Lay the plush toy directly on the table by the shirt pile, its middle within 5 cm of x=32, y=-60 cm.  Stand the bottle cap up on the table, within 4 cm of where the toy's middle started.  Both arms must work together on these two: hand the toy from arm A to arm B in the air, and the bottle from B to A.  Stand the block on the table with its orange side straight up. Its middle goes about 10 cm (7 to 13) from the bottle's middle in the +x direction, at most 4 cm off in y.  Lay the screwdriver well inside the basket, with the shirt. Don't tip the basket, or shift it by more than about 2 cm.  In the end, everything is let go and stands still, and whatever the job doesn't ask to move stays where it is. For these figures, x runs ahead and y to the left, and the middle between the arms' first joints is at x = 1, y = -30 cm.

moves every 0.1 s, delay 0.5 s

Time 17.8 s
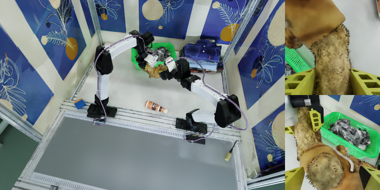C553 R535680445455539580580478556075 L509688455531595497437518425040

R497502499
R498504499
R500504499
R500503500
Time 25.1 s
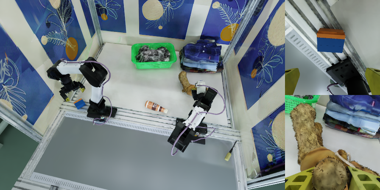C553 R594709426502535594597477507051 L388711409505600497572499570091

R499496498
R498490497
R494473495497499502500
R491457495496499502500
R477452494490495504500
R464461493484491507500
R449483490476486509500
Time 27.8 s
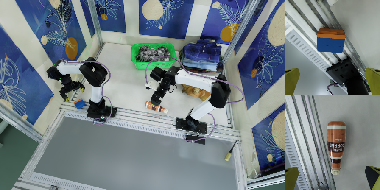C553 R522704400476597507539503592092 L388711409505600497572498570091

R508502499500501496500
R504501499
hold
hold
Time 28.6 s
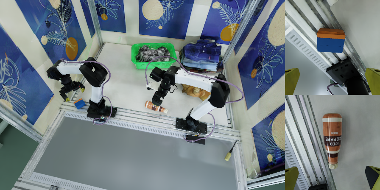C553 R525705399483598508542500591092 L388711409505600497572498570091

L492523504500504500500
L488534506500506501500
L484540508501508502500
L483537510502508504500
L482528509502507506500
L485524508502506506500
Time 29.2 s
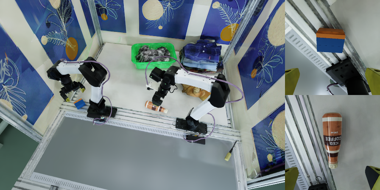C553 R525705399483598508542500591092 L388713409507600496571498570091

L488521506502505506500
L491520504502504504500
L493515504501504504500
L493513504501503504500
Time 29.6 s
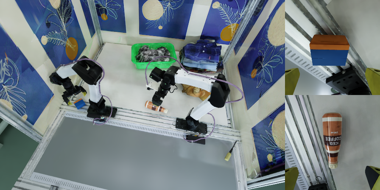C553 R525705399483598508542500591092 L387725410510599495574496567091

L494511503501503504500
L496512502501503503500
L497512502501503502500
L497510502501503502500
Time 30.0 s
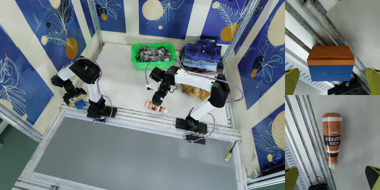C553 R525705399483598508542500591092 L386730410508600496575497566091

L496509502501503502500
L497508502501502502500
L497507502501502502500
L498505502501502502500
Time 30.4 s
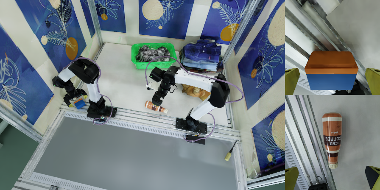C553 R525705399483598508542500591092 L385733411507600496576497565091

L497504502501502502500
L497503502500502502500
L498503501
L498503501
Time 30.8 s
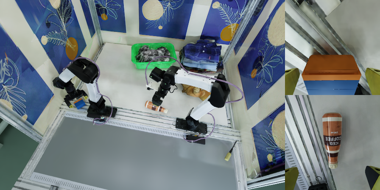C553 R525705399483598508542500591092 L385735411507600496576497565091

L498503501
L498501501
hold
hold
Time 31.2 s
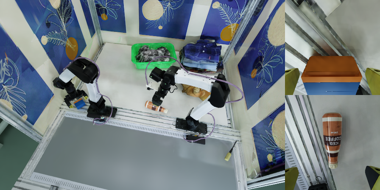C553 R525705399483598508542500591092 L385735411506600496576498565091

hold
hold
hold
L501500500500500500460
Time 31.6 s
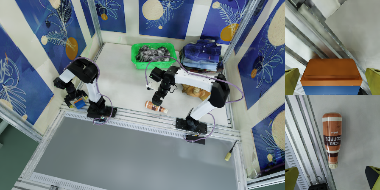C553 R525705399483598508542500591092 L385736411505600497577498564091

L501500500500500500460
L501500500500500500460
L500500500500500500460
L500500500500500500460
L500500500500500500460
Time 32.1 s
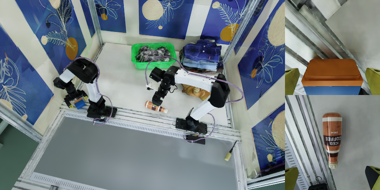C553 R525705399483598508542500591092 L384736411505600496577499564073

L502494499
L504488498
L507475505504502501490
L510463513507503502490
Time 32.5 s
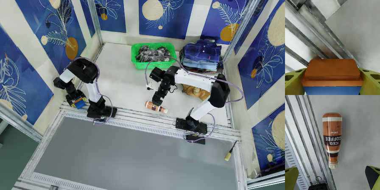C553 R525705399483598508542500591092 L385736411505600496577499563063

L509460534515507505490
L507461552522510507490
L506468569529512507490
L505471579533513506490
L500472588537513507490
L497471594540514508490
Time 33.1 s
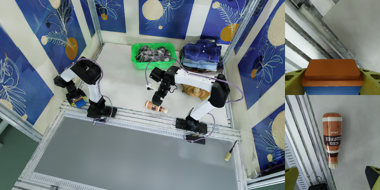C553 R525705399483598508542500591092 L386731412502600498579500561063

L497469598541514508490
L499468598541515507490
L504470598541516505490
L507472596541517504490
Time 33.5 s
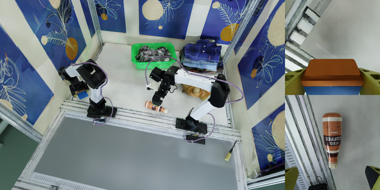C553 R525705399483598508542500591092 L390725429498598518589493545063

L512471595542519503490
L515467596544520502490
L518466594546522502490
L521465591548523502490
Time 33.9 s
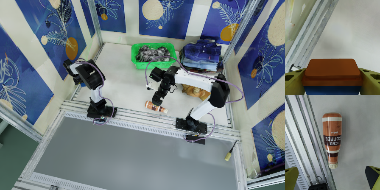C553 R525705399483598508542500591092 L391720454497588548596489525063

L522469581549524502490
L522471571550525502490
L518478554545523502490
L514481540541521503490
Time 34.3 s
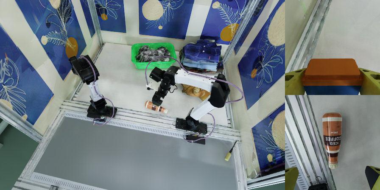C553 R525705399483598508542500591092 L396721478507570571599486503063

L509480529534516504490
L505484520525511504490
L504489512517507502490
L503493508512505501490
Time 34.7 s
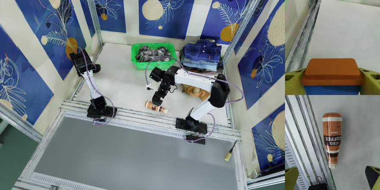C553 R525705399483598508542500591092 L402728501526541587596487477063

L503494507509504500490
L503495506506504499490
L502494505505504499490
L502494505504504498490
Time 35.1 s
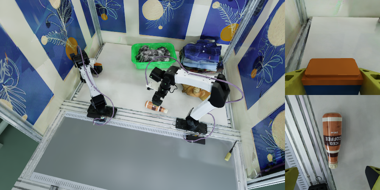C553 R525705399483598508542500591092 L404729506534524591594495466063

L502494504503503498490
L502494504503503498490
L502494504503503498490
L502494504503503499490
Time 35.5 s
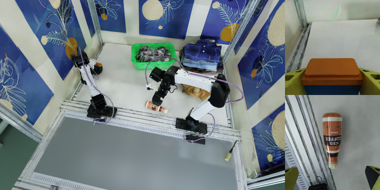C553 R525705399483598508542500591092 L404730507535519592594500465063

L502495503503502499490
L501495502
L500495501
L500495501
